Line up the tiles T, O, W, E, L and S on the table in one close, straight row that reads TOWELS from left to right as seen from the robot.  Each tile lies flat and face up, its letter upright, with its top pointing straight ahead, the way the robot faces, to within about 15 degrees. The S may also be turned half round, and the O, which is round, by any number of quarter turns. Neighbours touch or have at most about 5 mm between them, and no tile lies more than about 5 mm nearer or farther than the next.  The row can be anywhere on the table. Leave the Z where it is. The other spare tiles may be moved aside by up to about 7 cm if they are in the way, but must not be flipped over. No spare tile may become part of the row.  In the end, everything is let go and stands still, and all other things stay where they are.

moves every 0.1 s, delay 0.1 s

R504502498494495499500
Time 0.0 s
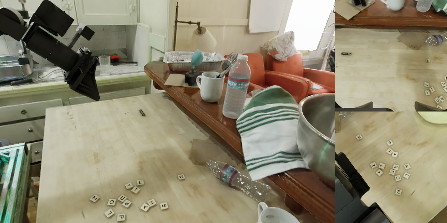C528 R450561391568565534546499411074

R508504496488491497500
R514510493483487498500
R518519491479485502500
R522528489476485506460
R525531487476485508460
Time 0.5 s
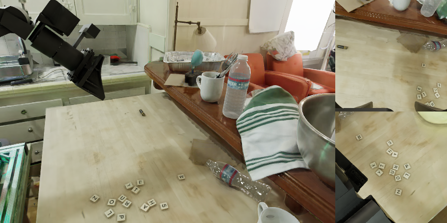C528 R455563389564570531557484419060

R527534487477485510469
R528537485478485512490
R520528489484488509507
R519529488486488509500
R519531487485488511500
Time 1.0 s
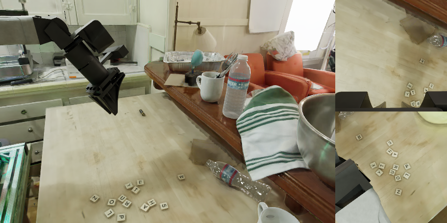C528 R464575384550584521571475434027

R518527489488490510500
R517535487487489512500
R517537483487488513500
R516530485489489511500
R515534483489487512500
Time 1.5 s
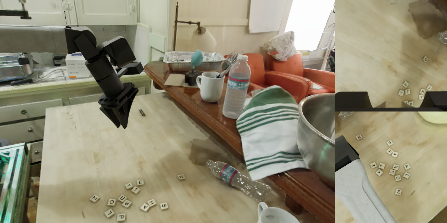C528 R471585380536593513581476447027

R515536482489485513500
R512530485491487510500
R511534482491485511500
R511535480491482513500
R514537478491479513500
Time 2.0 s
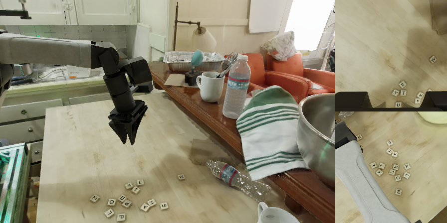C528 R476595374522597507591482463027

R513539478492478512500
R507530484494482509500
R506524487495482507500
R506520489496482506500
R507522488496483506500
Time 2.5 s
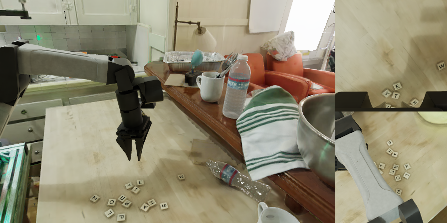C528 R481603368514599503598487484027

R504521491497487506500
R504519492497487505500
R505516493498487505500
R505517493498486505500
R505518492498487505500
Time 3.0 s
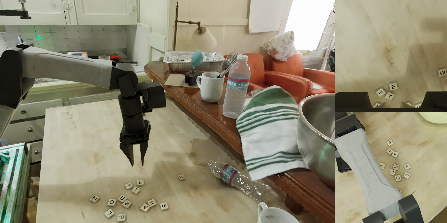C528 R483605365512599503599488500027

R505517494498486504500
R506516496498484504500
R504516497498487504500
R503516497498491504500
R501515497499495504500
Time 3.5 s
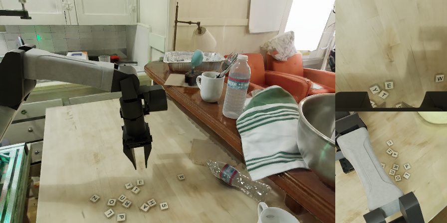C528 R485606364511599502598489515027

R500514497499497503500
R500514497499498503500
R499514497499499504500
R497513497499500504500
R497510498500500503500
